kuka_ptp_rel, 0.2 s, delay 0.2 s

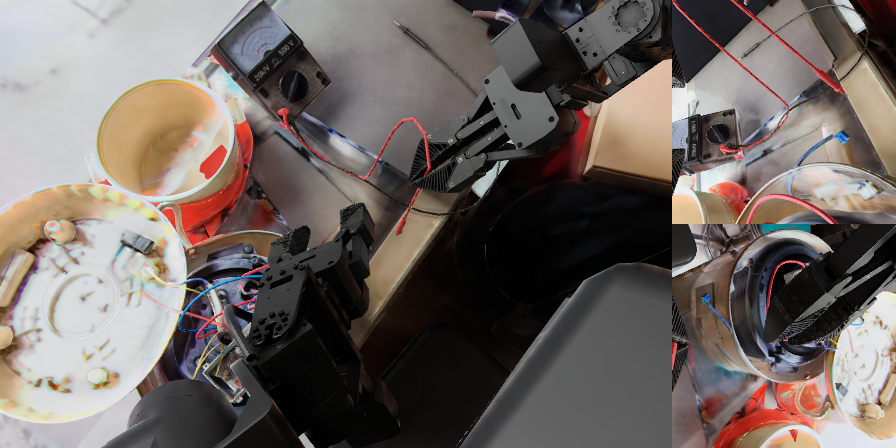R joints 77 -66 -65 -152 -53 34 30, 275 -194 294, 31 64 -71, 90 -43 0, 1. L joints -87 37 -108 -140 -58 7 -60, 321 -93 283, 43 -52 -74, 45 83 -33, 43. Camera 183 38 907, 19 -21 -96, -73 -68 0

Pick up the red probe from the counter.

R: PTP_REL {A1 -1.59, A2 -5.27, A3 -0.59, A4 3.98, A5 -1.39, A6 -0.30, A7 1.21}
R: GRIP(0.0)
L: PTP_REL {A1 -2.05, A2 -3.24, A3 -0.79, A4 2.02, A5 -0.01, A6 -3.99, A7 -0.29}
L: GRIP(42.4)
